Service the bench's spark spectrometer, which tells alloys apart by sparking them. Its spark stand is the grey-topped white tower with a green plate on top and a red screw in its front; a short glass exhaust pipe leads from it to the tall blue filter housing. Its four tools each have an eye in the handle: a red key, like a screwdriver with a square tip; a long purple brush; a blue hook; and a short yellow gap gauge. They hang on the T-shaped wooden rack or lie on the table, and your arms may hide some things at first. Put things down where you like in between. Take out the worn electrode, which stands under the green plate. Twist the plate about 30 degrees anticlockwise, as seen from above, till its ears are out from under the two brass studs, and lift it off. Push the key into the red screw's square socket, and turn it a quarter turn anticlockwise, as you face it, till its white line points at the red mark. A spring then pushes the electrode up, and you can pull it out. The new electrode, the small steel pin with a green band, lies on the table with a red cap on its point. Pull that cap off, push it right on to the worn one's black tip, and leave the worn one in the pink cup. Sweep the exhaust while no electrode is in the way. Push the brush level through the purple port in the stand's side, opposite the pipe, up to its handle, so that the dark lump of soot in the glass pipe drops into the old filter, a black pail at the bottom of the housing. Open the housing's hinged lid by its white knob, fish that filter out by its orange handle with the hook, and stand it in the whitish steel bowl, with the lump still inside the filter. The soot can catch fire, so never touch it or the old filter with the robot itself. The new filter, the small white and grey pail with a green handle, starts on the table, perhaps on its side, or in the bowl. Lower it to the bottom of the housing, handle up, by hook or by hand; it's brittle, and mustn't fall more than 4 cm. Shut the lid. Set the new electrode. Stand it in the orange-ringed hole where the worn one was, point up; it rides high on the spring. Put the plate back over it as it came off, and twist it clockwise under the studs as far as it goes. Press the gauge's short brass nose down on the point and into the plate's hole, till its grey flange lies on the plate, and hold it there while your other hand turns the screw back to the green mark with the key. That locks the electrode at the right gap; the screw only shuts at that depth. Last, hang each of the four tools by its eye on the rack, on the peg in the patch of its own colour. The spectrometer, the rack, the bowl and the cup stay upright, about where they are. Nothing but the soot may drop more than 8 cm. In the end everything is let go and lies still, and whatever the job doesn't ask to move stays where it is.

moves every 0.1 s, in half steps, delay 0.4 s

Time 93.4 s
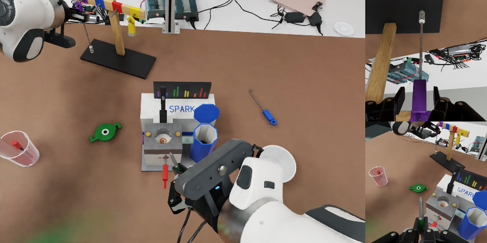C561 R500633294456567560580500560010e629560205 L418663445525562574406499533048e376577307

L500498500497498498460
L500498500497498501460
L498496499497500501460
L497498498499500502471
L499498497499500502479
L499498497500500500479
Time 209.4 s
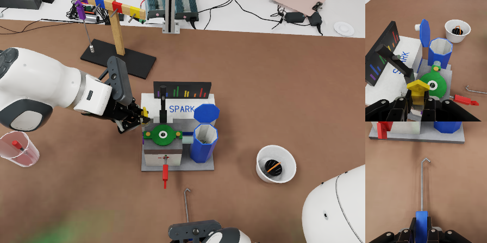C561 R513712272499587549599495510020e587562265 L485660336571569513520497402021e350566295

R502512489495504501490 L521510515504504493490
R502512489495504501490 L520494517504504493490
R502512489495504501490 L521484515504504493490
R502512489495504501490 L522478513504504493490
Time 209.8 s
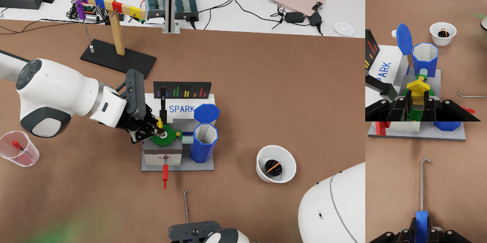C561 R513712272500587549599495510020e587563265 L491665334574567508512498401021e355571303

R502512489495504501490 L522478513504504493490
R501510491 L522478513504504493490
R500508496 L522478513504502493490
R499504497 L522480513504502493490
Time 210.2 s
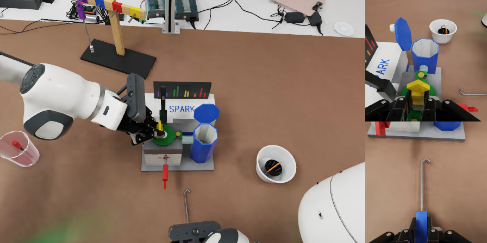C561 R513713271500587548599495510020e586563265 L491668334574567507511499401021e357572304

L522480513504502493490
L522480513504502493490
L522480513504502493490
L520480514503502495490
